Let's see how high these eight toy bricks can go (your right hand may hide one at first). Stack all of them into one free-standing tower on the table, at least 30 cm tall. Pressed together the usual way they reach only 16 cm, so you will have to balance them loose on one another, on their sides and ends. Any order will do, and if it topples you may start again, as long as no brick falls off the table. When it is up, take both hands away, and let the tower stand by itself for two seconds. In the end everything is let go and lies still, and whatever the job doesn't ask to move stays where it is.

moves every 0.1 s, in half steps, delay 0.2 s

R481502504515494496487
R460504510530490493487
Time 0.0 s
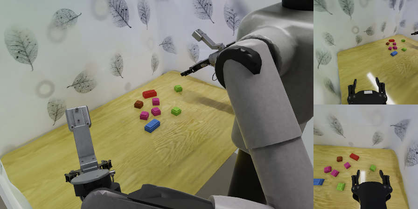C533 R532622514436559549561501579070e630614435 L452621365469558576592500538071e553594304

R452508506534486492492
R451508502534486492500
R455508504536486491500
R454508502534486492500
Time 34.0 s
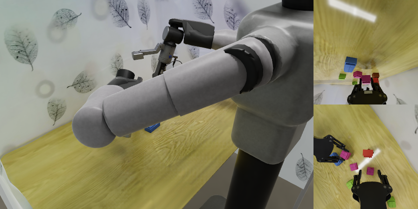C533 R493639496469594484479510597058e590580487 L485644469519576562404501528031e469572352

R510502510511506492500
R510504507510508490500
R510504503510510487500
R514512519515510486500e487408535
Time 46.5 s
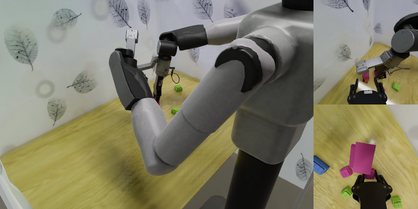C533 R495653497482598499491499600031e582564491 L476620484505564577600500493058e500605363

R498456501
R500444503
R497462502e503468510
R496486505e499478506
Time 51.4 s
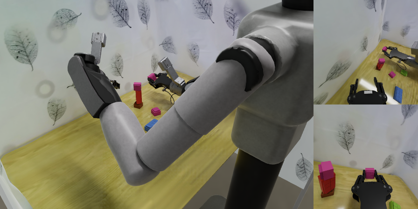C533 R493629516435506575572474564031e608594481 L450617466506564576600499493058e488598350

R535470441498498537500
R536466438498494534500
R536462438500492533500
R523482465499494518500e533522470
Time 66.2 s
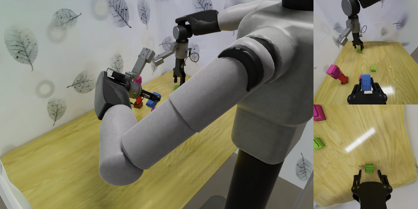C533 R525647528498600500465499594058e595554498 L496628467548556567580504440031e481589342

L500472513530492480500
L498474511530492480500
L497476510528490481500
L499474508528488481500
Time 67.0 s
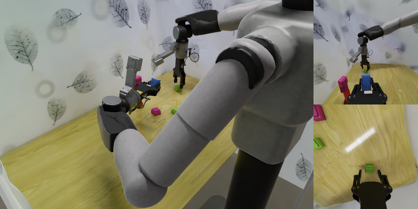C533 R525647528498600500465499594058e595554498 L496614472547505588588506453031e493599338

L500474503528486481500
L498474501528486481500
L498474501528484481500
L499472498527484479500
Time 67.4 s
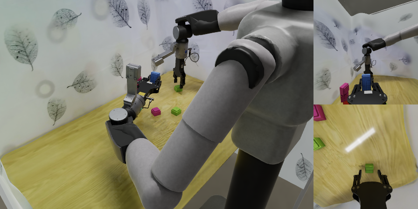C533 R525647528498600500465499594058e595554498 L496608473539483591592504461031e499604339

L500486500516492488500
hold
hold
hold
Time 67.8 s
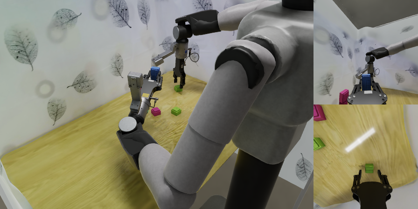C533 R525647528498600500465499594058e595554498 L496604473529466589595499469031e506608341

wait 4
R500506500 L492500509
R499514498 L484502515
R499518498500500497500 L478500521
R499518498 L478500521
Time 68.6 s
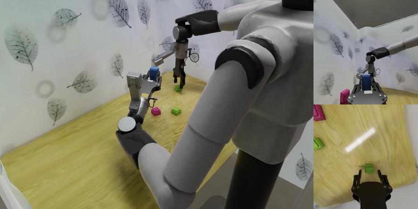C533 R525648528499600500465499594058e594554498 L495604474529466589595500469031e506608342

R500514497 L482500519
R502514499 L482502519497500500500
R500516500 L480502520
R500516500 L480500520
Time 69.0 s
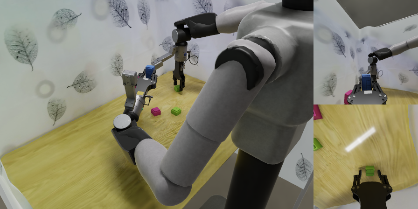C533 R525651528500600500465500594058e593556497 L490604478529467590595499469031e504608347

R500516500 L481502522
R500510500 L488502514
R499504498500500500468 L488500514
R497500500500498500468 L483502518
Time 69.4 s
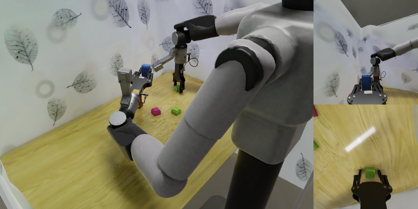C533 R525654528500600500464500593058e592557497 L487604482529467590595499469031e502607352

R498500501500500500479 L480502523
R501500502500500500495 L483500518
R501500502500500500495 L483500518
R500500500500500500495 L482502519
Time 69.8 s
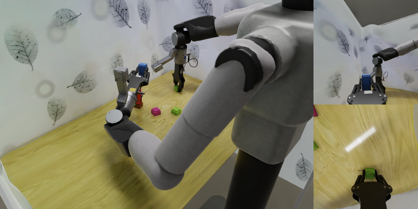C533 R524654528500600500464500593031e592557497 L483605485529467590595499469031e501606357

R500500500500500500505 L480502523
L480500523
L478500521
L487500512
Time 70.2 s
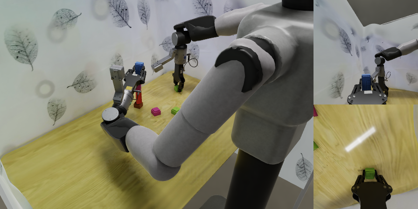C533 R524654528500600500464500593031e592557497 L480605489529467590595499469031e499605362

L492504509
L495508506
L496510505
L498510501
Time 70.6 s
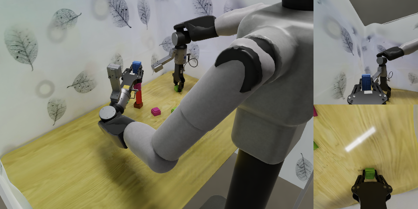C533 R524654528500600500464500593031e592557497 L477606491529467590595499469031e498604366

L500506500
L500504500
L500506500500498500508
Re498490501 L500506500
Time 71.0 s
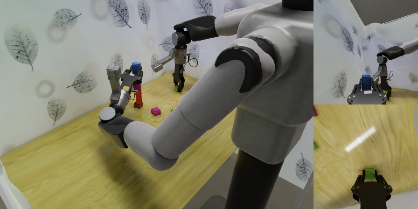C533 R524654528500600500464500593031e592557497 L477607492529467590595499469031e499604367

Re498490501 L500504500497500500514
L500504500
R500496500 L499500496500500500511
R499492498 L498498491
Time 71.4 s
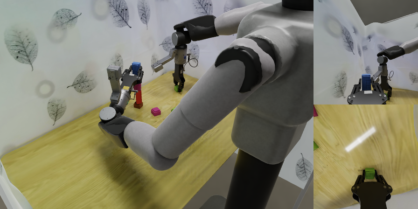C533 R525654528500600501464500593031e592556497 L477607492529467590595499469043e499604367

R500480500 L496486481
R500470503 L491476472
R500460503 L485462456500500500512
R500454503 L481454444500500500512
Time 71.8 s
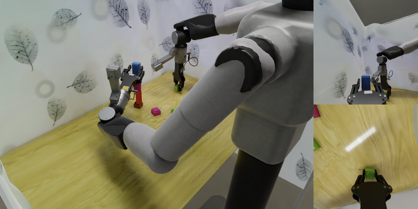C533 R525651528500600500464500593031e592554497 L476604489529467590595499469046e498604362

R500446503 L507446437494508505508
R500440503 L536444435486516508500
R500436503 L565440451487520510500
R501436504 L583442470487522510500
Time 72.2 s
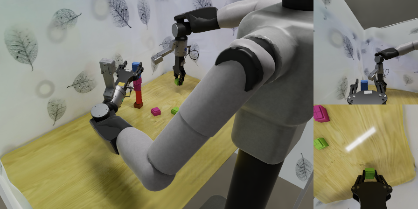C533 R524641527500600500464500593031e594549499 L477594477534472589593499464058e495603350

R501460504 L558464487492514506500
R500484503 L521488494
L502504499
hold
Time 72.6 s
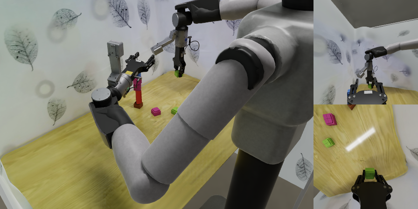C533 R524633528500600500464500593031e596545499 L487586474544478587590501455058e492600341

hold
hold
hold
hold
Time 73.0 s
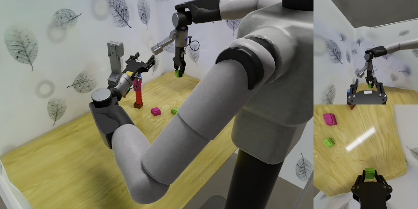C533 R524633528500600500464500593031e596545499 L487586473544478587590501455058e492600341

hold
hold
R471494495496500508500
R442488489492500516500
R426486486492498519500
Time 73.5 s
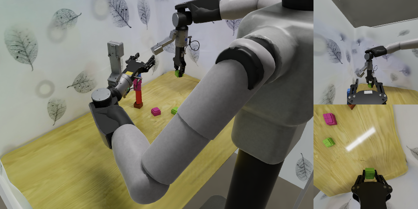C533 R524632528499600500464500593031e595544499 L487587473544478587589501455058e492600341

R426486486488498521500
R428484484487500522500
R439486489490502520500
R436482485488500524500
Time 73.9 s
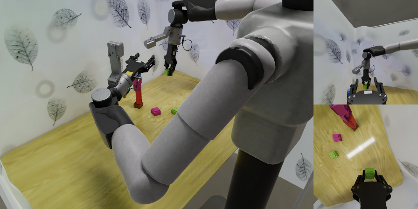C533 R508629525483598492463502593031e590547498 L487587473544478587589501455058e492600341

R432478483485498529500
R460488493490500520500
R464488492490502520500
R450480487486500528500
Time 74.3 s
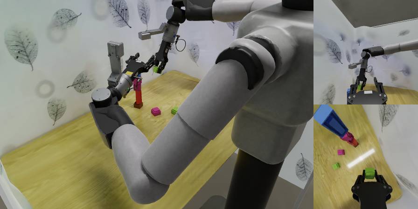C533 R497625523468594484462502592031e588549497 L487587473544478587589501455058e492600341

R446474488485500534500
R449476489485502534500
R453474488484502532500
R457474490484502532500
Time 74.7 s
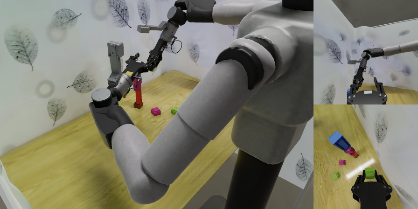C533 R487620520450583476461502592031e589553497 L487587473544478587589501455058e492600341

R464474492485504534500
R470476493485504534500
R478474491487504532500
R481472492487504532500
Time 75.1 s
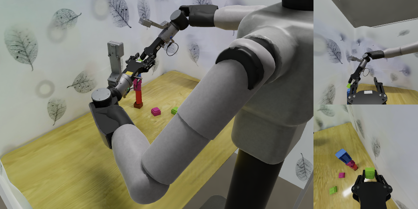C533 R477613517429563469462502592031e592559496 L487587473544478587589501455058e492600341

R491472492488504534500
R494472492488506534500
R503472490488506534500
R506470491488506534500
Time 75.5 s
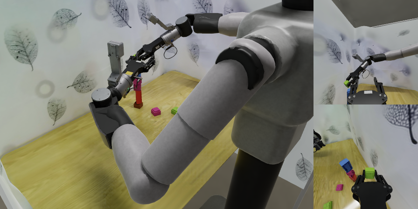C533 R473605516414540467464500593031e598565496 L487587473544478587589501455058e492600341

R512470489487506532500
R513470488487508532500
R518470484490508533500
R519470478489508531500
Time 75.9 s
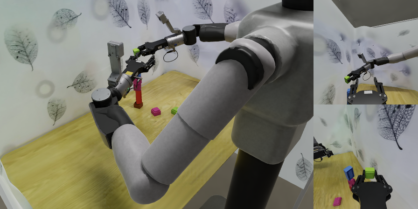C533 R474598514407518469468499595031e604571495 L487587473544478587589501455058e492600341

R514486485492504519500
R507502492
hold
hold
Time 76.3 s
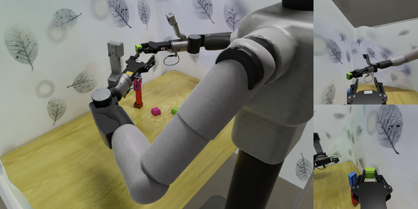C533 R477593511404499472472500596031e610576494 L487587473544478587589501455058e492600341

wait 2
R497504477
R497506452499502498500
R497508440
R498510441
